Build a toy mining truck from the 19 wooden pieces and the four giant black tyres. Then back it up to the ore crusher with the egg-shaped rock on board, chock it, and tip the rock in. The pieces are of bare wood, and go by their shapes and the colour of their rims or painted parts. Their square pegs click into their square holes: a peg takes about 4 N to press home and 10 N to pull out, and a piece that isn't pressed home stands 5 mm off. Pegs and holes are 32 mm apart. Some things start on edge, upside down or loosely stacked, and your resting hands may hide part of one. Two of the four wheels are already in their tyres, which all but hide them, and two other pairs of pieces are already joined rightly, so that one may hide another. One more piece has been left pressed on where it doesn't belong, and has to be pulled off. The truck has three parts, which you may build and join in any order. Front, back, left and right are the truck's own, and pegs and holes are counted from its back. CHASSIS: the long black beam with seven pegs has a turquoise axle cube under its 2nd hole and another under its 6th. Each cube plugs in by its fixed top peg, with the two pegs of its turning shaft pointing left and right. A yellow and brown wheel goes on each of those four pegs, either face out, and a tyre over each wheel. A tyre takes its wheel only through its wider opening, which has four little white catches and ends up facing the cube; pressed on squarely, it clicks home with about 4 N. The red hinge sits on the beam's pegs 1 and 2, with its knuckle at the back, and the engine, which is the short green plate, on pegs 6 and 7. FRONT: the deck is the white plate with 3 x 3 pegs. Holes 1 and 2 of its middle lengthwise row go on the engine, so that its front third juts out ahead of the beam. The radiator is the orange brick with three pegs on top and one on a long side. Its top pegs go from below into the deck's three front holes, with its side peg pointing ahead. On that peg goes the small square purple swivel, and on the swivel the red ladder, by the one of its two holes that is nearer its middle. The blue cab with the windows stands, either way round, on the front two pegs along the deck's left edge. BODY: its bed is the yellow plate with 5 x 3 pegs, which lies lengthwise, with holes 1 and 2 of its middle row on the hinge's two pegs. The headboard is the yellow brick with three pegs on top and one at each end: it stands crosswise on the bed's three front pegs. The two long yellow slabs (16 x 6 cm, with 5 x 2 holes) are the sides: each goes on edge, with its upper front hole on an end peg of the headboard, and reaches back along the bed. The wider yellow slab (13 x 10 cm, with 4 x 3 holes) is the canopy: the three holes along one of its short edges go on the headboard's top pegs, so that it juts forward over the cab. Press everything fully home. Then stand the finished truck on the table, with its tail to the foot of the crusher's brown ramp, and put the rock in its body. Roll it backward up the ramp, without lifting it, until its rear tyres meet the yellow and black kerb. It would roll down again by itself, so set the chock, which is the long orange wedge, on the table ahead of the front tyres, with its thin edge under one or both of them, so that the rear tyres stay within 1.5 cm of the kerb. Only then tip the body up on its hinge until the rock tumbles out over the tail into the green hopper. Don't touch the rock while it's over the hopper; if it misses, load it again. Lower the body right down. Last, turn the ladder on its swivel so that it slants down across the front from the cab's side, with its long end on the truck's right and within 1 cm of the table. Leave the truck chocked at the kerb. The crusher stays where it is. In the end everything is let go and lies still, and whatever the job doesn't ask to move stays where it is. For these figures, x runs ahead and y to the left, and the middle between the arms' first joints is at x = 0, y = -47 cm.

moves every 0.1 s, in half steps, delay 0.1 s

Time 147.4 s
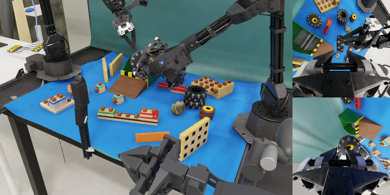C531 R502584474489523597446580475025 L492579476544588484509477403048

hold
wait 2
R521500487
R542502473
R559496461
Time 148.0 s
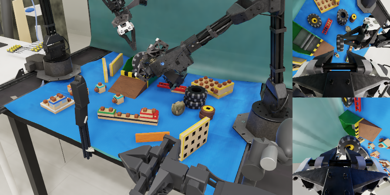C531 R506586473491523597448582476025 L492579476544588483509477403048

R567490453
R563490458
R557494462
R551496468
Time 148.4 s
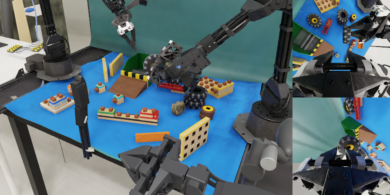C531 R517585465490523597447581476025 L492579476544588483509477403048

R544496472
R537496476
R530498481
R523498485
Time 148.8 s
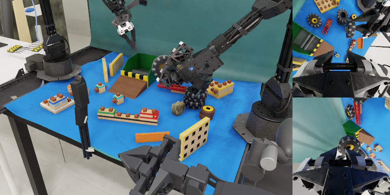C531 R523585462490523597447581476025 L492579476544588483509477403048

R519498486
R517500487
R517500487
R516500489
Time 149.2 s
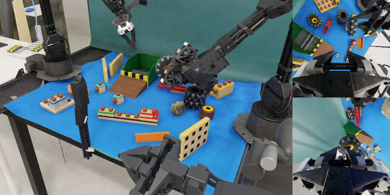C531 R526585460490523597447581476025 L492579476544588483509477403048

R517500489
R512498490
R507498494
R503500497
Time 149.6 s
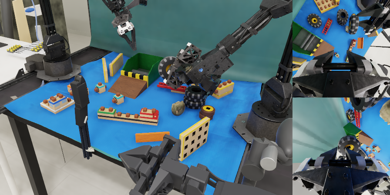C531 R528584459490523597447581476025 L492579476544588483509477403048

R503500497
R503500497
R503500497
hold
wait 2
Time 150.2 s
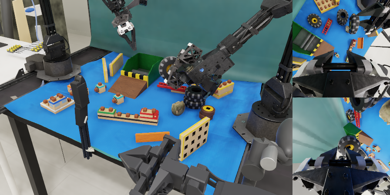C531 R528585459490523597446580475025 L492579476544588483509477403048

L496528478505504503500
L489554455508510506500
L481594424516520510500
L474620407519524513500
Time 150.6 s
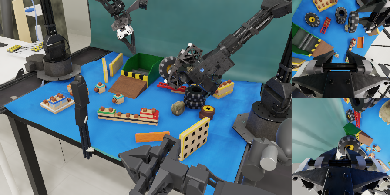C531 R528585459490523597446580475025 L490586469541590485505481402048

L472632400521526515500
L471632398521528515500
L474630399521528515500
L474628399521528515500
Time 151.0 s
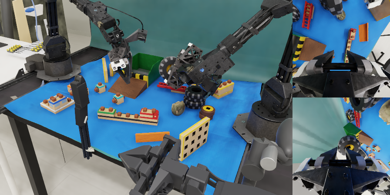C531 R528585459490523597446580475025 L486608452531595490490493401048

L479602423518522511500
L483576444513516509500
L492540473507508504500
L500518492504504501500
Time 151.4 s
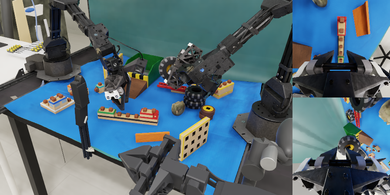C531 R528585459490523597446580475025 L482622440525597494480499402048

L502506499
L501504502
L499504502
L499504502
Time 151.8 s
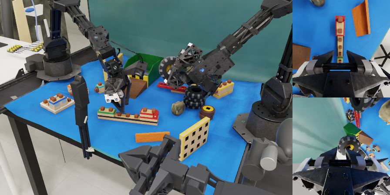C531 R528585459490523597446580475025 L483623440525597495480500402048

L499504502
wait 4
L502514501
L507526502
L509534502
L509536503
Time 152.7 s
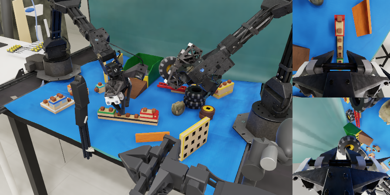C531 R528585459490523597446580475025 L483627439525597495479500402048

L510532505
L508520506
L509516508
L509516508
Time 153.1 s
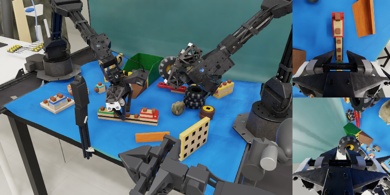C531 R528585459490523597446580475025 L484630439525597495478501402048

L511516507
L511516507
L511514507
L510512505
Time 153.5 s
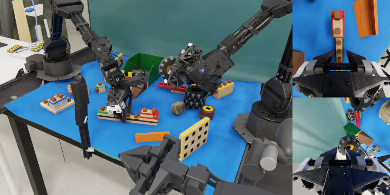C531 R528585459490523597446580475025 L484633439525597495478501402048

L510506505
L510502505
L510500505
L510498505
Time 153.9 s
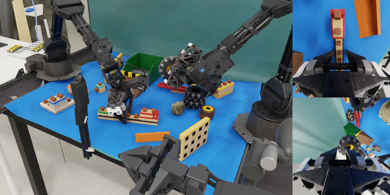C531 R528585459490523597446580475025 L484634439525597495478501402048

L510498505
L510498505
L507498504
L503498503
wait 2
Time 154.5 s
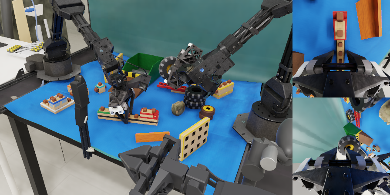C531 R528585459490523597446580475025 L485634440525597495479501402048

hold
L498500499500500500460
L498500499500500500460
L500500500500500500467
L500500500500500500470
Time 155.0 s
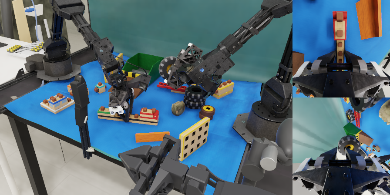C531 R528585459490523597446580475025 L485634440525597495479501402031

L500500500500500500470
L500500500500500500470
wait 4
L497470503
L495440506500504500490
L466432546499524498490
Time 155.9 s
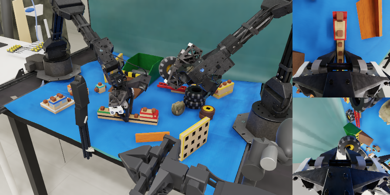C531 R528585459490523597446580475025 L484630442524597496476502403031

L439436581497542497490
L420452610496550499490
L415464621498550501490
L410470623498550501490
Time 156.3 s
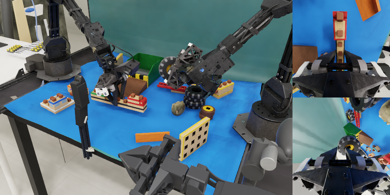C531 R528585459490523597446580475025 L472622457523597489450501413031

L405474622498552501490
L424482596499540502490
L444492571499526502490
L468500539501512502490
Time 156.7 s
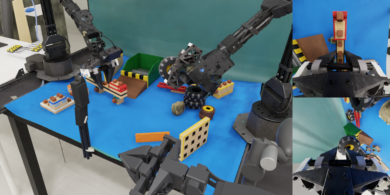C531 R528585459490523597446580475025 L460618474519597482429501430031

L482504518
L491508505
L493508504
L493508504
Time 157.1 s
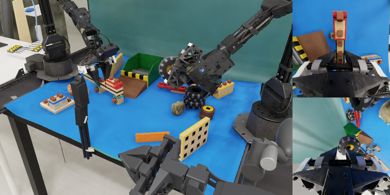C531 R528585459490523597446580475025 L458617476519596482428501431031

L496508501
L498506501
L498504501
L498504501
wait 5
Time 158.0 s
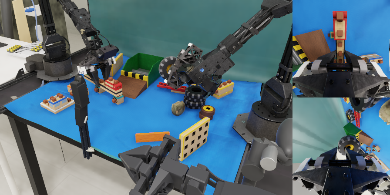C531 R528585459490523597446580475025 L457618476518597482427501431031

hold
L509504508501500502490
L518506518
L520506517
L519504515501498502490
L516506512
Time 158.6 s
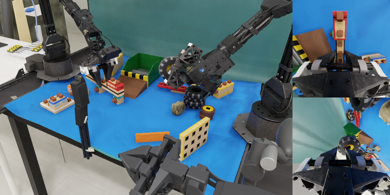C531 R528585459490523597446580475025 L459620479516597483427500432031

L518504511
L521502508500498500490
L521500508
L518498505
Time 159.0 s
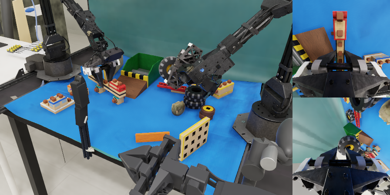C531 R528585459490523597446580475025 L461622481515598484427500432031

L515496502
L512496498
L510496497
L510496497
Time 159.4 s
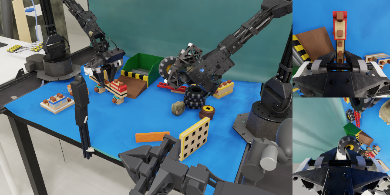C531 R528585459490523597446580475025 L462622482515598484427500432031

L510498497
L508498498
L508498498
L506498498
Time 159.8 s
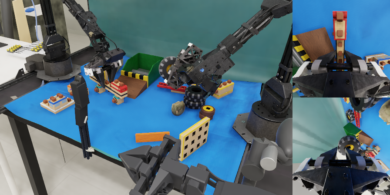C531 R528585459490523597446580475025 L462622482515598484427500432031

L506498498
L506498500
L506498500
L504498501
L504498499
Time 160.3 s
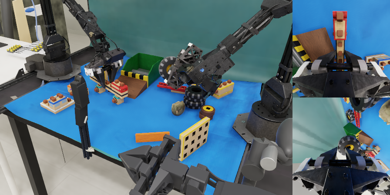C531 R528585459490523597446580475025 L462622482516597484427500431031

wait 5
L504498499
L506498498
hold
hold
